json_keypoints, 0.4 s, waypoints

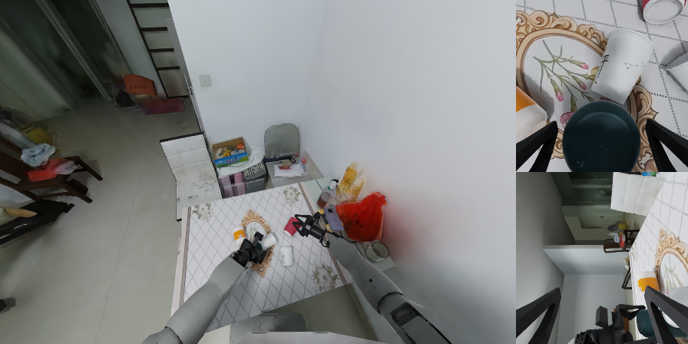R 556 -140 205, 56 83 0, 0 0 -100, 88. L 450 71 86, 48 -32 -82, -55 -84 0, 89. Base. Camera 160 61 1046, 66 0 -75, 0 -100 0
{"right": {"points": [488.8, -238.9, 205.0, 556.5, -139.6, 258.7, 556.1, -139.7, 150.7]}, "left": {"points": [392.6, 109.7, 183.7, 420.3, 25.6, 85.9, 480.3, 117.2, 85.4]}, "base": [0.0, 0.0, 0.000]}

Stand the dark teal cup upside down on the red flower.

{"right": {"points": [488.9, -239.0, 205.2, 556.5, -139.5, 259.7, 556.0, -139.8, 149.7]}, "left": {"points": [391.2, 107.3, 197.5, 419.1, 22.2, 100.6, 480.0, 113.7, 100.1]}}
